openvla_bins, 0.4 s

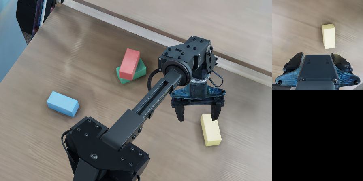R 118 41 822, 9 70 71, 100 -4 -8, 53. Camera 851, 0 -46 -89

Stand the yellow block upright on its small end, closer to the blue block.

142 129 138 117 118 122 255
